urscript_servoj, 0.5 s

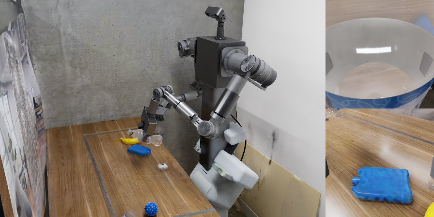R joints 80 -79 -95 -95 79 38 -76, 393 -170 162, 71 64 -30, 67 -74 0, 80. L joints -122 -90 149 -97 -28 90 -61, 495 65 188, 17 -34 -93, -13 -94 32, 67. Camera 996 1732 989, -33 -88 -34, -94 35 0
servoj([1.3958, -1.3712, -1.6556, -1.6665, 1.3814, 0.6546, -1.3290]) # right
rq_move(1) # right
servoj([-2.1320, -1.5766, 2.5981, -1.6875, -0.4896, 1.5692, -1.0588]) # left
rq_move(41) # left

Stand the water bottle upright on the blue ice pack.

servoj([1.3936, -1.3719, -1.6541, -1.6624, 1.3808, 0.6510, -1.3296]) # right
rq_move(0) # right
servoj([-1.9834, -1.5766, 2.6065, -1.6583, -0.4206, 1.1674, -0.6441]) # left
rq_move(60) # left
